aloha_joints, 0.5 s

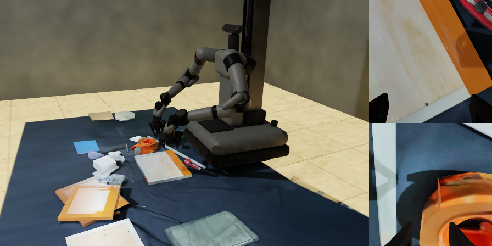R joints -7 57 -35 -113 -46 9 -71, 372 -226 94, -1 0 -100, 91 42 -1, 29. L joints -21 49 -37 -103 -18 -4 -78, 398 127 168, -20 -38 -90, -88 47 0, 65. Camera 871 1637 880, -32 -88 -34, -94 34 0
[-0.363, 0.857, -0.641, -1.799, -0.316, -0.064, -1.353, 0.72, -0.126, 1.002, -0.612, -1.980, -0.808, 0.153, -1.247, 0.32]

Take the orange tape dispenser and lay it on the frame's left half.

[-0.363, 0.857, -0.641, -1.799, -0.316, -0.064, -1.353, 0.73, -0.154, 1.000, -0.572, -1.883, -0.797, 0.012, -1.218, 0.64]
